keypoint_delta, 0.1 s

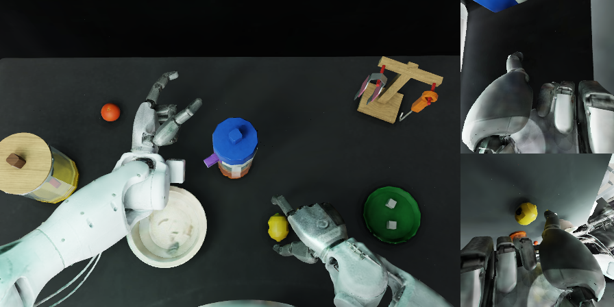R 111 898 66, -34 94 10, -1 10 -100, 82, tips -64 -45 200, -65 -144 200, -26 -72 102, -8 -80 92, 10 -87 83. L -82 798 323, 82 -8 56, -44 53 72, 99, tips -59 43 194, -62 159 193, -23 77 100, -6 82 91, 13 89 80. Camera 951, 0 97 24, 100 0 0

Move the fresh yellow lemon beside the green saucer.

R500499498506500509506504500
